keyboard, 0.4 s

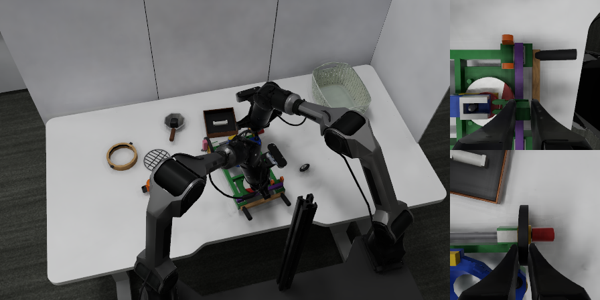R 96 1149 910, -10 97 24, 93 0 38, 9. L 106 1139 690, 26 96 10, 37 -1 -93, 13. Camera 1231, 0 81 58, 100 0 0

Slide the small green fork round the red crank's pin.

R> s1 x9 L> a1 r1 w3 x13
